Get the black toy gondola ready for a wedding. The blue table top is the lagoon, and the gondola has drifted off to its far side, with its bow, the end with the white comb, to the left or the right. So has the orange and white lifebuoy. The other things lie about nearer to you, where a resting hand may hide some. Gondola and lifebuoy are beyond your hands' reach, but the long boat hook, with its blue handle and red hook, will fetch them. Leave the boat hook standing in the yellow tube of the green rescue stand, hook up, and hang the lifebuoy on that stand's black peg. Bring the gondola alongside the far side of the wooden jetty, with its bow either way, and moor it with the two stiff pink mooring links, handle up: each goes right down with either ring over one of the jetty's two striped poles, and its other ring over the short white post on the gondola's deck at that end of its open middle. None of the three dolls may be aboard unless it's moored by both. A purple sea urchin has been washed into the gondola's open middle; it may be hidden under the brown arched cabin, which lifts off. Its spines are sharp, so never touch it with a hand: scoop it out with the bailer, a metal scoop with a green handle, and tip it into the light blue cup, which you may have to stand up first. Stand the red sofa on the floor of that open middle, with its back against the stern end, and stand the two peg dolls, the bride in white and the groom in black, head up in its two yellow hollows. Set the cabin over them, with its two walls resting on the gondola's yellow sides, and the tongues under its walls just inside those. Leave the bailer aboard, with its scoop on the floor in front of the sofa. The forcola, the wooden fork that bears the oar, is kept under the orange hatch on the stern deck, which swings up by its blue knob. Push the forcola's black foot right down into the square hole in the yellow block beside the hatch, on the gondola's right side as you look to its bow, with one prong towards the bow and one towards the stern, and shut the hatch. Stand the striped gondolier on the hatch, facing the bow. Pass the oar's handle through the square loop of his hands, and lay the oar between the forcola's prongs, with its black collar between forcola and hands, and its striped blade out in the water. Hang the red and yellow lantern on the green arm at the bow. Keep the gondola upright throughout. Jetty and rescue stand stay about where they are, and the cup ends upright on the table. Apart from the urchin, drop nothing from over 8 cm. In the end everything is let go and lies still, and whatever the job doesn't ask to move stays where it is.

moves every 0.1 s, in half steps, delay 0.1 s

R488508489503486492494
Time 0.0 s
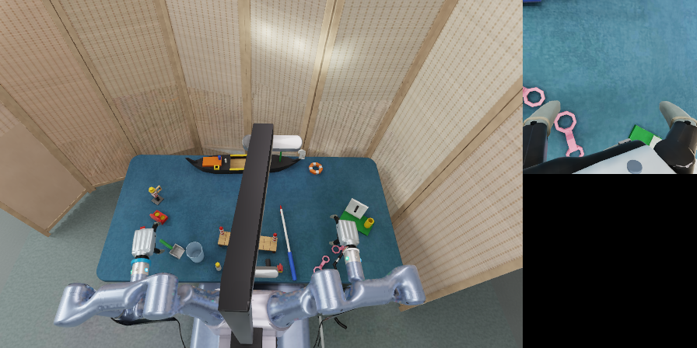C556 R579794375468587538508463593099e611722299 L397788364527585546482458589098e369721290

R474514478507474483494
R468518472509468480494
R467518471508468481500
R470520470508468481494
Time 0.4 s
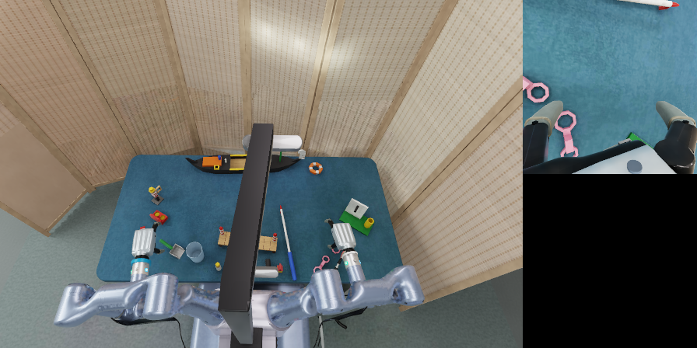C556 R575796371471589536487459590093e611723299 L397788364527585546482458589098e369721290

R467518473508466481495
R467518473508466481494
R466516472511466481500
R467518471511466481494
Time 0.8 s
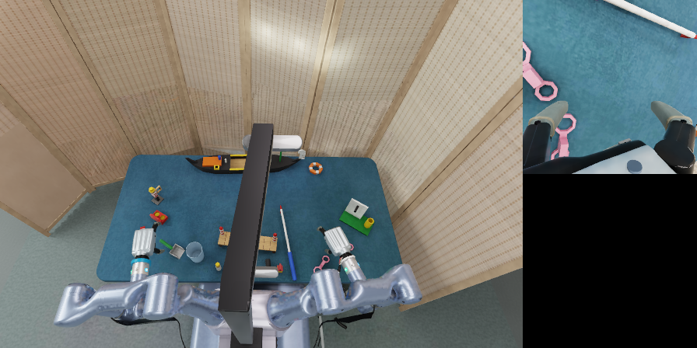C556 R569800365475590535461458582084e610725300 L397788364527585546482458589098e369721290

R466518472508468481495
R467518473508468481494
R466516472508466481500
R467518473509466480494
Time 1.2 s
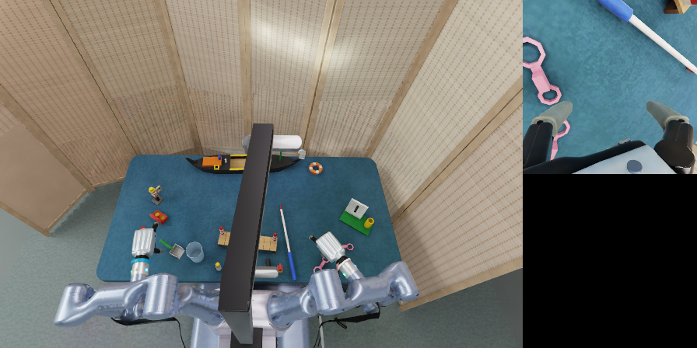C556 R563804359480591536438460568075e609727303 L397788364527585546482458589098e369721290

R467516473509466480495
R468518472508468481494
R467518471508468481500
R468520472508466481494
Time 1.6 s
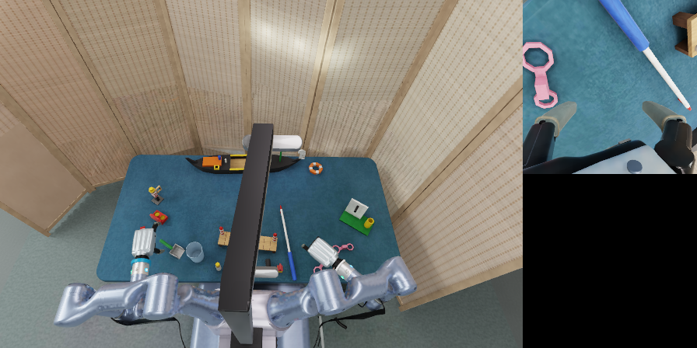C556 R556807354485591537419467549066e608727307 L397788364527585546482458589098e369721290

R468518472508466481500
R470518473509466480494
R468518472508468481500
R468518472506468480494
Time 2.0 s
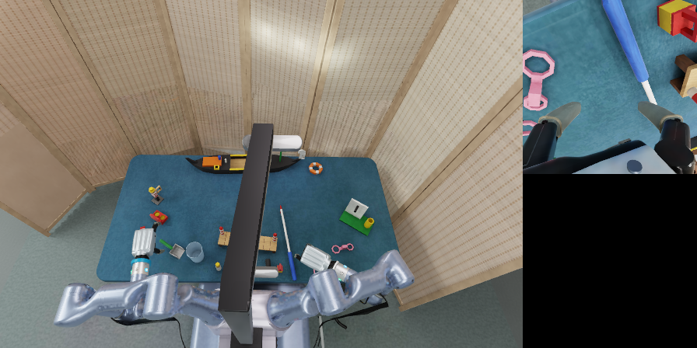C556 R550811348488591540407476526057e607725312 L397788364527585546482458589098e369721290

R470518470506466480500
R472514474508470481494
R478514478506474484500
R481510482503480488500
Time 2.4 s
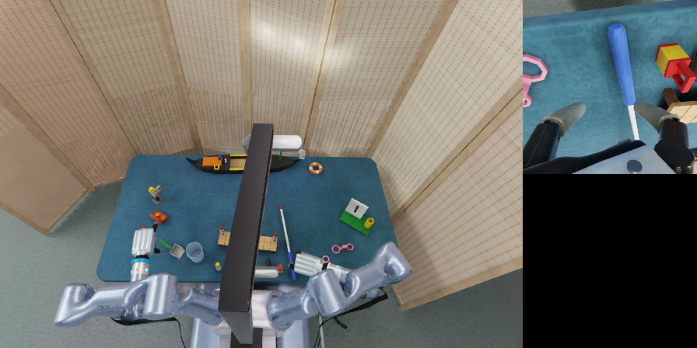C556 R544814343491590542401488505048e606723317 L397788364527585546482458589098e369721290

R491506492503488492500
R492504490502490494500
R492506490503490492500
R489506491504488493500
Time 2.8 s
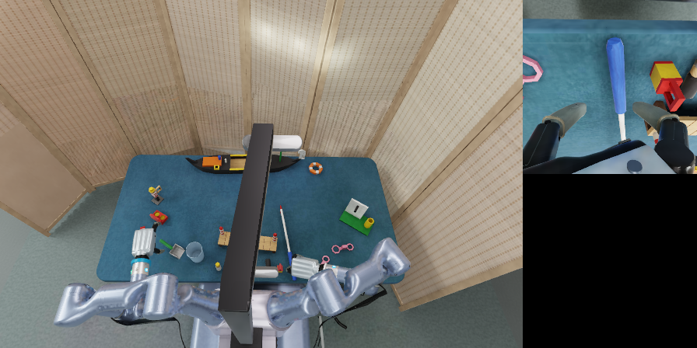C556 R541815340493590544400494495047e605721320 L397788364527585546482458589098e369721290

R491506492503490495500
R491506492502490494500
R489506491502490494500
R493502493503492495500
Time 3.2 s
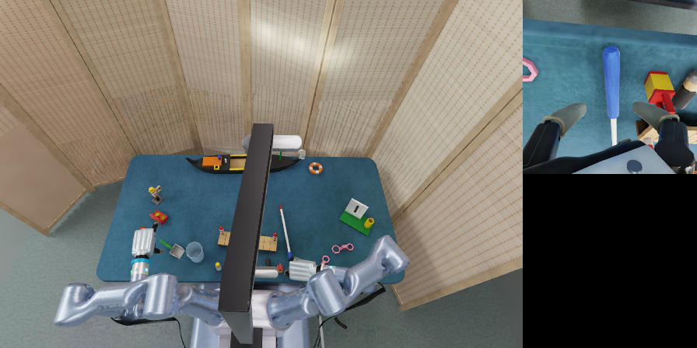C556 R540817339493589545401498488047e604721322 L397788364527585546482458589098e369721290

R498502496
hold
hold
hold
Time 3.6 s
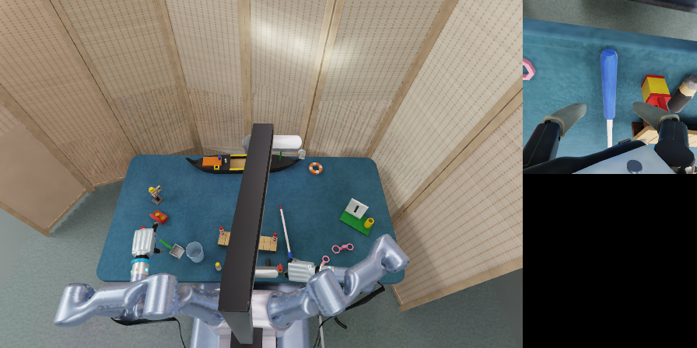C556 R539817338493589546401500486047e603721323 L397788364527585546482458589098e369721290

R501522506
R499546512
R497550512
R493542510
R496532507
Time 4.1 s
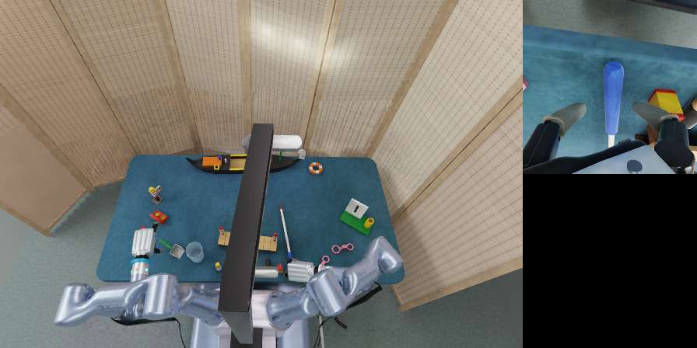C556 R540825340494589546401501485047e602727323 L397788364527585546482458589098e369721290

R496526507
R495512504499500502493
R496504499499500502493
R497500501
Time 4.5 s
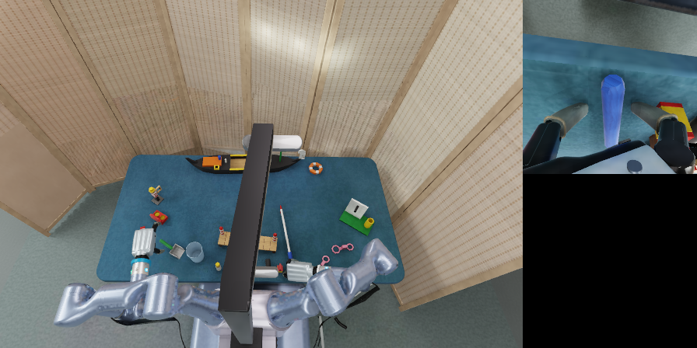C556 R539829341494589546401500485041e600732323 L397788364527585546482458589098e369721290

hold
hold
hold
R498498499500500500463
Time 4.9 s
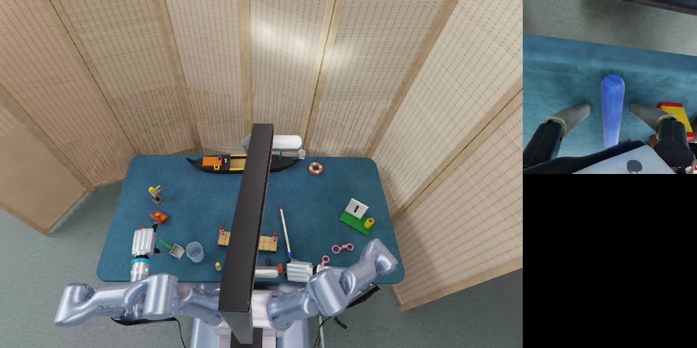C556 R539829341493589545401500485039e600732323 L397788364527585546482458589098e369721290

R498498499500500500463
R500500500500500500488
R502500501500502500488
R501500503500502500488
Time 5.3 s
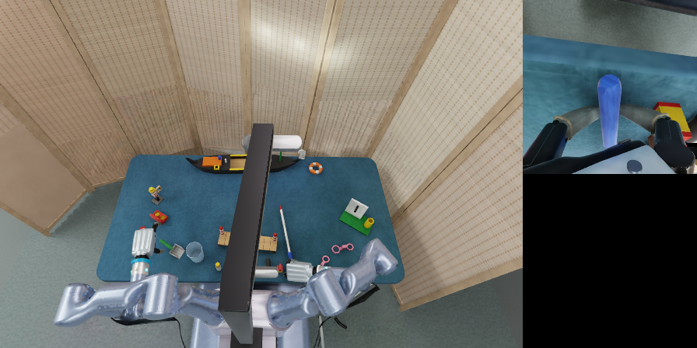C556 R539829341493589545401500485016e600731323 L397788364527585546482458589098e369721290

R500484500
R500470500
R502452504
R504440505
R504460505
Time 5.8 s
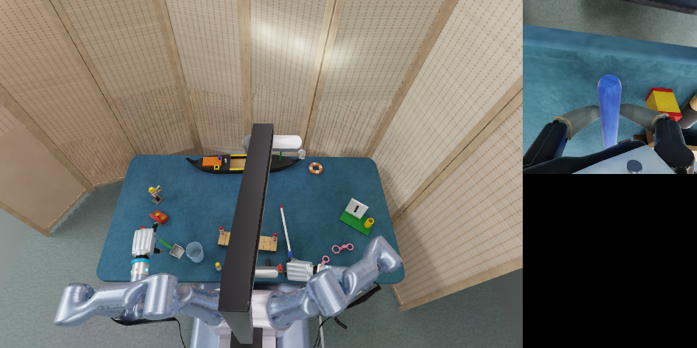C556 R538823340493589545401500486017e602726324 L397788364527585546482458589098e369721290

R504486505
hold
hold
hold
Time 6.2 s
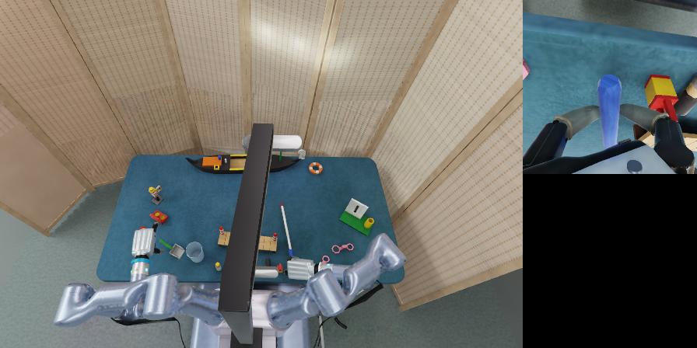C556 R539819341494589545401500486017e602722324 L397788364527585546482458589098e369721290

R503492531497506501490
R504484558494514501490
R505480578494516501490
R504488548497510501490
R504488551497510501490
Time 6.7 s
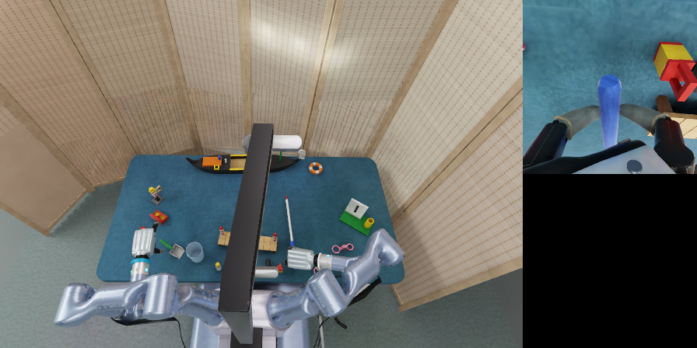C556 R539817351496591542400499494017e601719327 L397788364527585546482458589098e369721290

R506486559493514500490
R507480579496518499490
R507488550497512501490
R505488549497510501490
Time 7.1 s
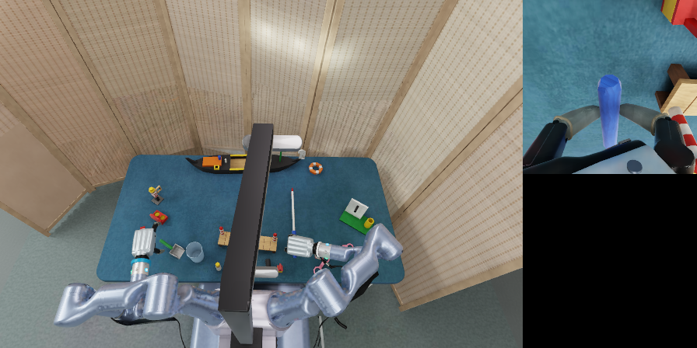C556 R540814363500592538400498504017e599716330 L397788364527585546482458589098e369721290

R506486559494514501490
R505480578494516501490
R507488550497510501490
R504488551497510501490
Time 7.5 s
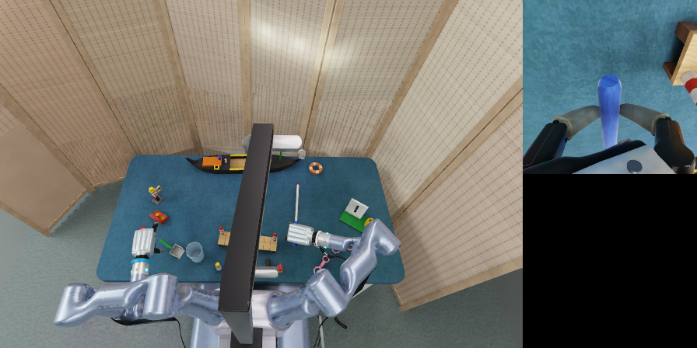C556 R541811374502594534401497513017e597714333 L397788364527585546482458589098e369721290

R506486559493516500490
R505480578496518499490
R504486551497510501490
R505488549497510501490
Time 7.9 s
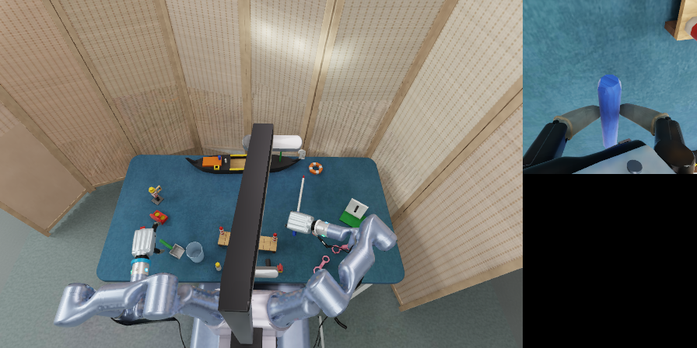C556 R542808385505595530403498523017e594711337 L397788364527585546482458589098e369721290

R506486559494514501490
R505482575494516501490
R503488550497510501490
R501490549497510501490
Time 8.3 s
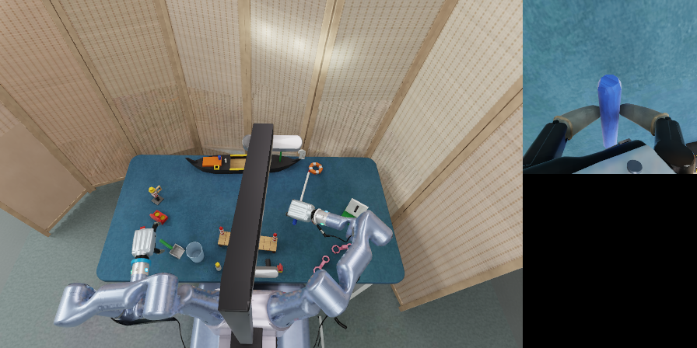C556 R543805397506597525405498532017e590710340 L397788364527585546482458589098e369721290

R503490557492514502490
R505484571494516501490
R504490548496510499490
R503494538496508499490
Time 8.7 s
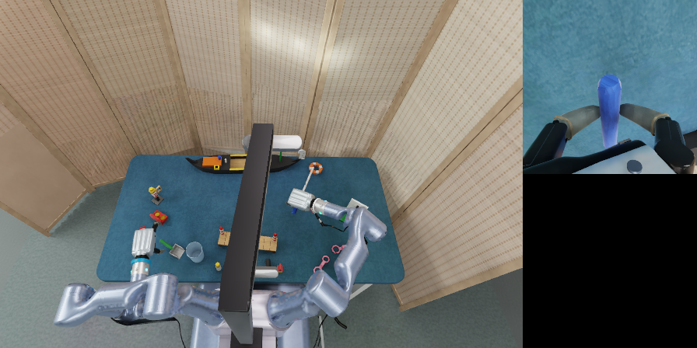C556 R544803408507598520409498541017e587710343 L397788364527585546482458589098e369721290

R503494536496508499490
R503494536498508499490
R501496527498506499490
R500498522497506501490
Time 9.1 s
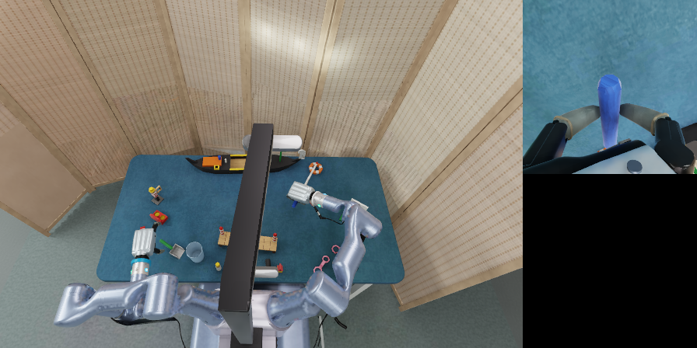C556 R545801415508598517411499546017e584710345 L397788364527585546482458589098e369721290

R502498518
R502498516
R501498513498502499490
R498498511
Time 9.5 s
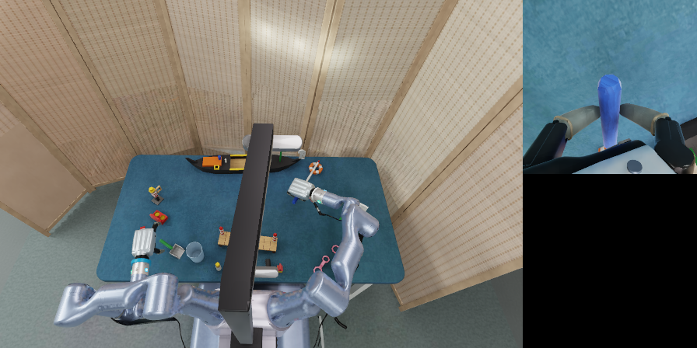C556 R545800419509598516413500549017e582710346 L397788364527585546482458589098e369721290

R501500513498504499490
R502500511
R501500506
hold
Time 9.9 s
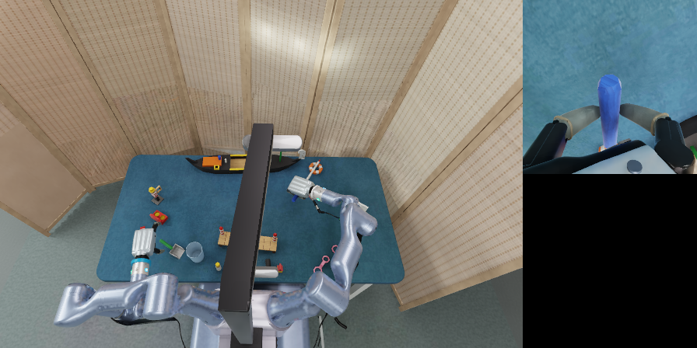C556 R545800421509598515414500550017e581710347 L397788364527585546482458589098e369721290

hold
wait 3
R498518503
R498536506
R498546499
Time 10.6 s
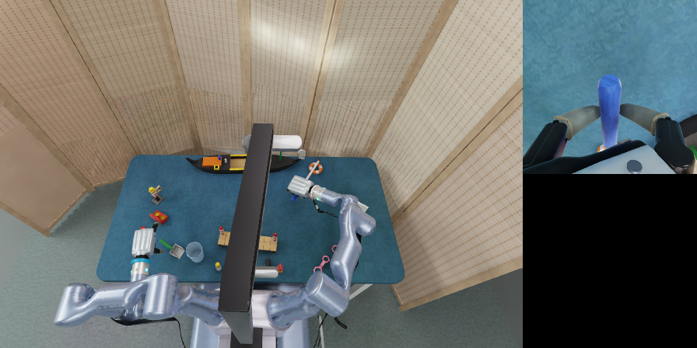C556 R545801422509598516414500550017e580712347 L397788364527585546482458589098e369721290

R500544493
R500526468
R502510443
R504498433
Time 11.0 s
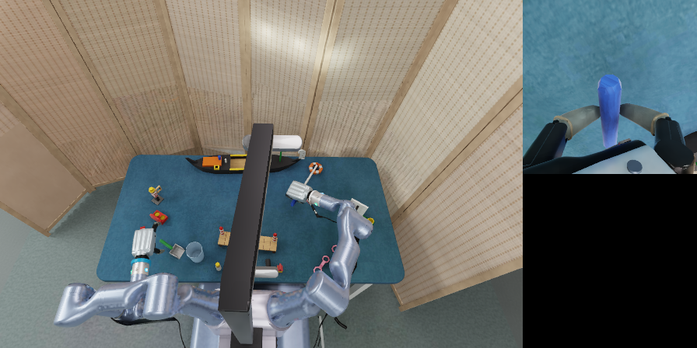C556 R544808418510598516413501549017e581717346 L397788364527585546482458589098e369721290

R509496433
R509496433
R507496432
R506496434
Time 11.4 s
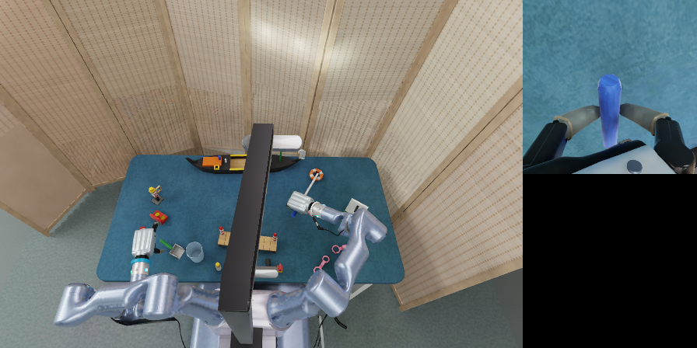C556 R544808404510598516413501549017e589711341 L397788364527585546482458589098e369721290

R504498433
R507498432
R505498431
R505498431
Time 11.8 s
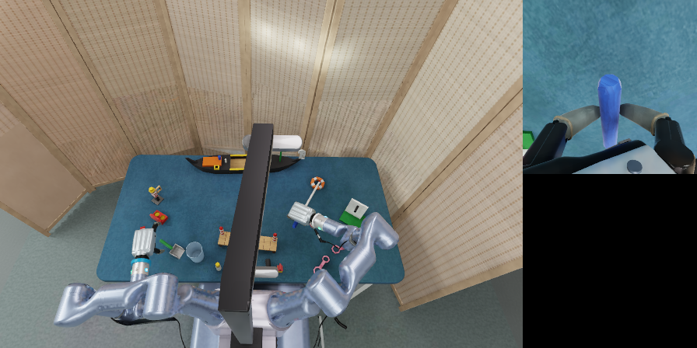C556 R545808390510598516413501549017e595708335 L397788364527585546482458589098e369721290

R502496432
R504498433
R503498437
R504498462
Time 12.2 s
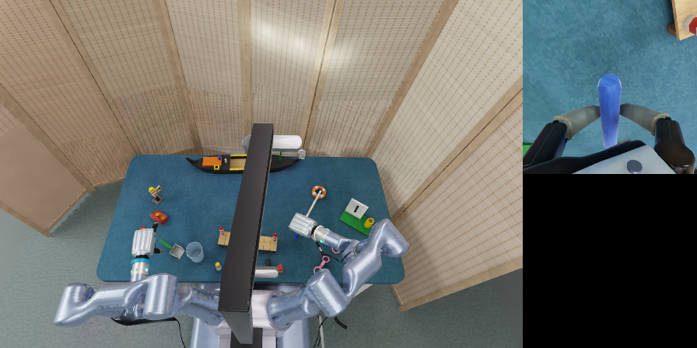C556 R545808377510598516413501550017e600707329 L397788364527585546482458589098e369721290

R505498467
R505498465
R502500461
R501500477
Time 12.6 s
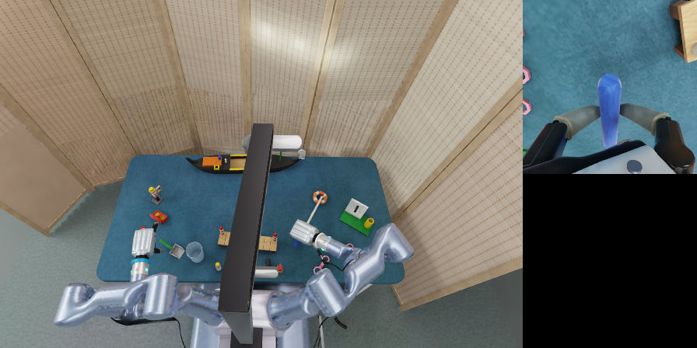C556 R545808369509598515413501550017e602707325 L397788364527585546482458589098e369721290

R502500482
R503500481
R502500479
R502498482
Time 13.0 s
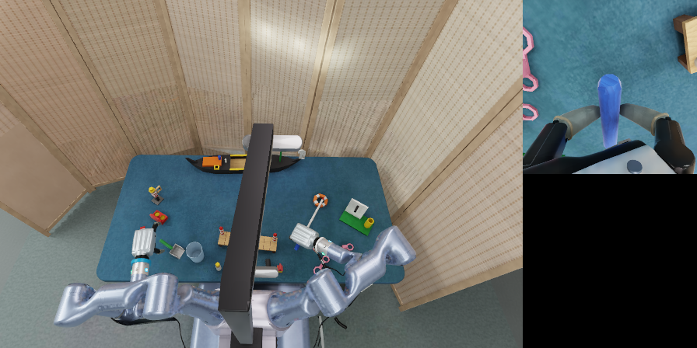C556 R545808365509598515414500550017e603707324 L397788364527585546482458589098e369721290

R503498485
R503500485
R501500484
R501498488
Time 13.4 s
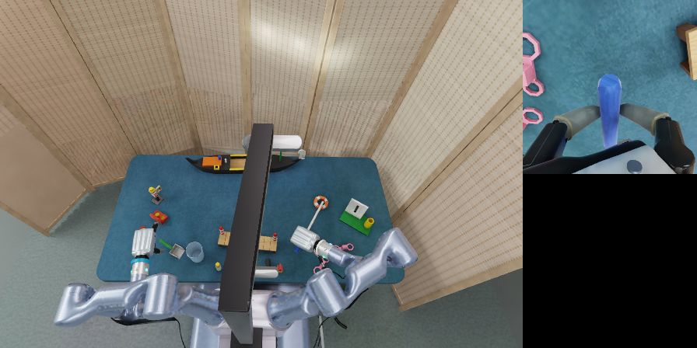C556 R546808363509598515414500550017e604707322 L397788364527585546482458589098e369721290

R501498496
hold
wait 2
R501482506
R501464513
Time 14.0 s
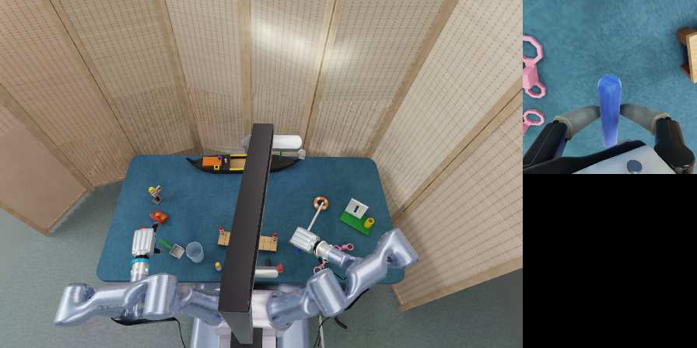C556 R546807362509598515414501550017e604706322 L397788364527585546482458589098e369721290

R481450525
R463444533502496501490
R447454536502494501490
R446468538501494498490
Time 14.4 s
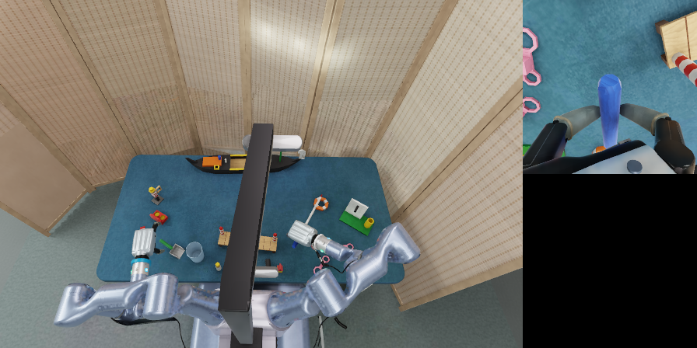C556 R541798367508599515413500549017e602699324 L397788364527585546482458589098e369721290

R438474535500494500490
R460482524
R458482523499496502490
R449480529
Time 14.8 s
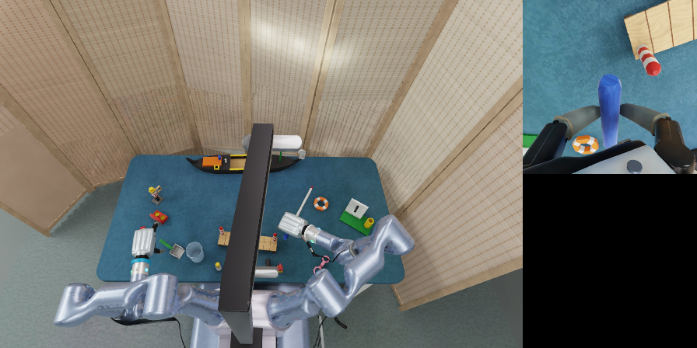C556 R532794373508598516412500547017e598696329 L397788364527585546482458589098e369721290

R434472538500494500490
R457484522
R458484523500494500490
R451482530
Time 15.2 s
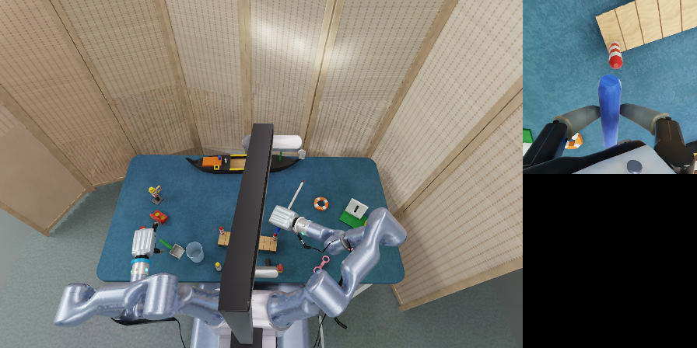C556 R522790378508598515410501544017e593694334 L397788364527585546482458589098e369721290

R434472538502494501490
R457482522
R458482523499494502490
R449482529
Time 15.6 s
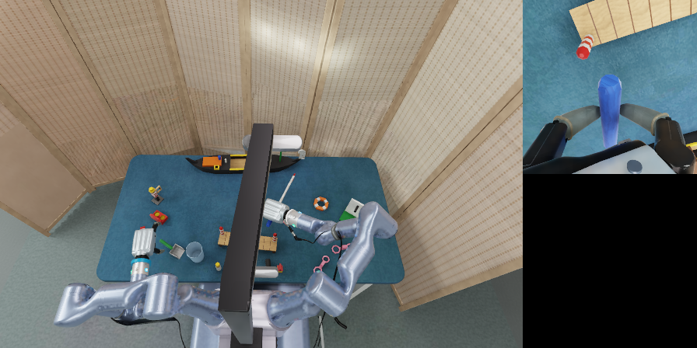C556 R513786384507599515409500542017e587692339 L397788364527585546482458589098e369721290

R434472540503492499490
R457484522
R458484523
R451482527498496499490
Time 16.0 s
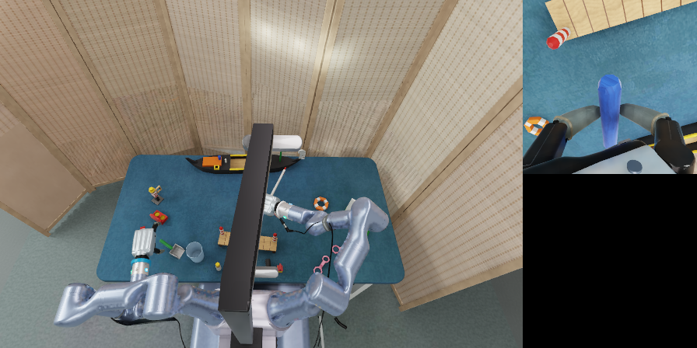C556 R503782390507598516408500539017e581691342 L397788364527585546482458589098e369721290

R435472536502492501490
R458484523
R458484523
R449482529498496499490
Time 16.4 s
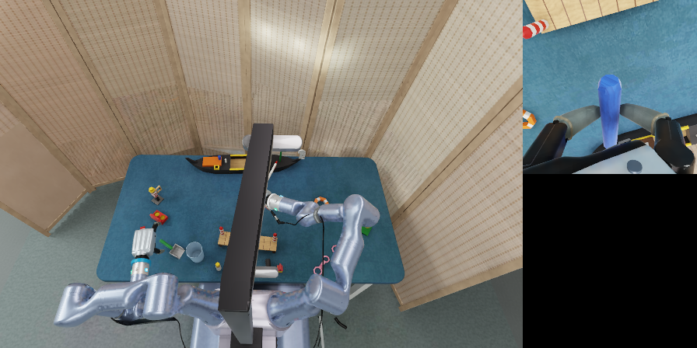C556 R494778396506598516407500536017e575691346 L397788364527585546482458589098e369721290

R435472536500494500490
R458484520500494500490
R458486520500494500490
R451484530500494500490
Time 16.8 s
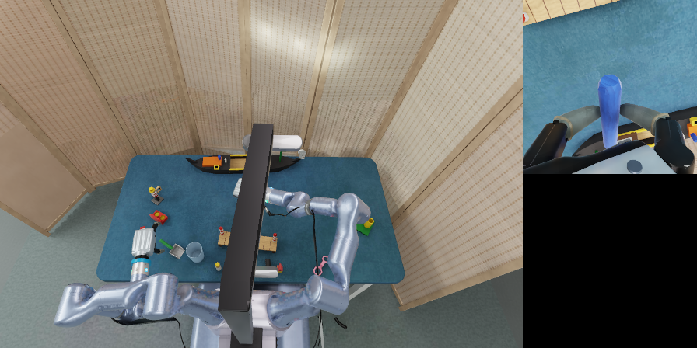C556 R485774402506598516406500533017e571694349 L397788364527585546482458589098e369721290

R439474536
R461488519
R456492519498496499490e473548515
R445492528498494499490e459560518
